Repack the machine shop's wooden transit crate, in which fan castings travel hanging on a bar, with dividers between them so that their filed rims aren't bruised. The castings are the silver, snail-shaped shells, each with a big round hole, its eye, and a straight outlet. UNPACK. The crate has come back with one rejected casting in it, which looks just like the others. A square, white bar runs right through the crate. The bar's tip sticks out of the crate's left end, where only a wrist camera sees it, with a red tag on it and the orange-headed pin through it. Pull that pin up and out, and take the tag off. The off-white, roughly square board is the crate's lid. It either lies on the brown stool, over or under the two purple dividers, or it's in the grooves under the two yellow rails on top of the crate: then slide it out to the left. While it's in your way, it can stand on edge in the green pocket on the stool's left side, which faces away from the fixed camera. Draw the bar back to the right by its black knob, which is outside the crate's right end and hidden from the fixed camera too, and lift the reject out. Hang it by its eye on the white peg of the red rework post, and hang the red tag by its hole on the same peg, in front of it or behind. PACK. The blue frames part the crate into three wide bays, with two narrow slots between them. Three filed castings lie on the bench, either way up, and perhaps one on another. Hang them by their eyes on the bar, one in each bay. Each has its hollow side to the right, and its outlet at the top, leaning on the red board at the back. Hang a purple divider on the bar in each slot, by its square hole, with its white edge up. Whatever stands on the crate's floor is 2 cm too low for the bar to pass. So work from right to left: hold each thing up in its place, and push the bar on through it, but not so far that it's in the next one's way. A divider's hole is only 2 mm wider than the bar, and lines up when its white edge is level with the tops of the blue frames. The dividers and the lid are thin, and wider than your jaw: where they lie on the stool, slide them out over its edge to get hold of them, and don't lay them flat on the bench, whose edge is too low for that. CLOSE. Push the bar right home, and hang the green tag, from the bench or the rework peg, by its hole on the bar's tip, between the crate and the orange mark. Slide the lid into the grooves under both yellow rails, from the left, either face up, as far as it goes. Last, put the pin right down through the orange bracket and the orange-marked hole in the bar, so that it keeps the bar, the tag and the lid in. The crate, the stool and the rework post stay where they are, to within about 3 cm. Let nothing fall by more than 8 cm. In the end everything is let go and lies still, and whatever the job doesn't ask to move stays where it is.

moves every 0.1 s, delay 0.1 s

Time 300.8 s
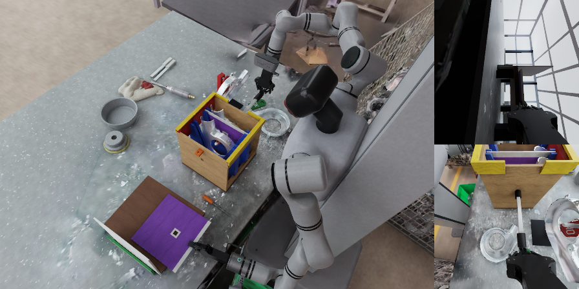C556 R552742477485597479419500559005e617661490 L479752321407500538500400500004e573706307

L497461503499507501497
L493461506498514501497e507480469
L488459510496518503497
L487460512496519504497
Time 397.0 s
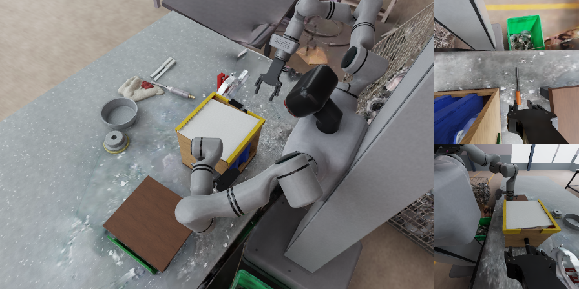C556 R548709446462577449419500559059e631652488 L495763367500600500436500423035e493679315

L500503501
hold
hold
hold
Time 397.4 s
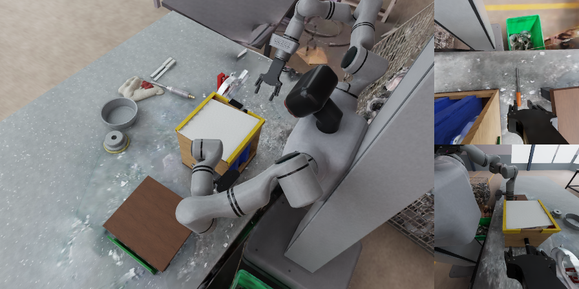C556 R548709446462577449419500559059e631652488 L495763368501600500436500424035e493680315

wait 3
L500509501500497500500
L500516501500495500500
L502515500500495500500
L501512500500497500500
L501511500
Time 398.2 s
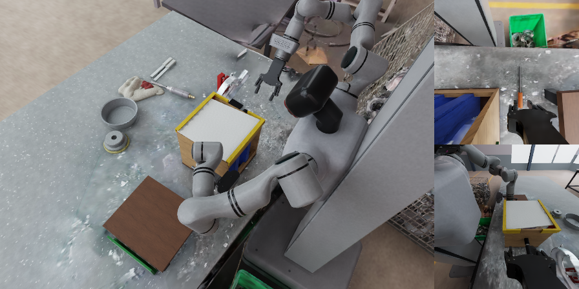C556 R548709446462577449419500559059e631652488 L495769368500600500440500420035e494682316

L501510499500498500500
L501507499
L501507499
L501507499
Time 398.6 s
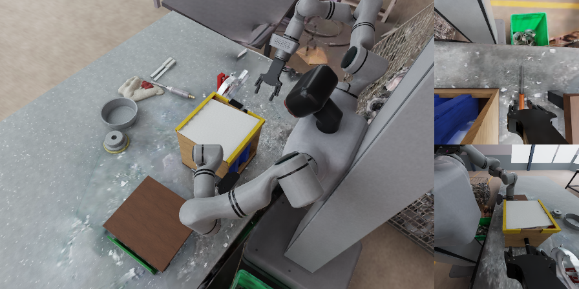C556 R548709446462577449419500559059e631652488 L495772369500600500441500419035e495684316

L501507499
L500507499
L501506499
L501503498
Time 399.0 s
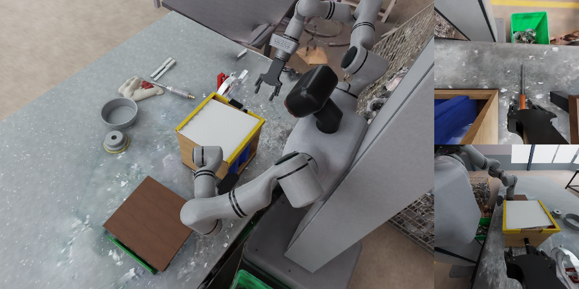C556 R548709446462577449419500559059e631652488 L495774369500600500441500419035e496685316

L501501498
hold
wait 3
L500501499499500500465
L500500499499500500465
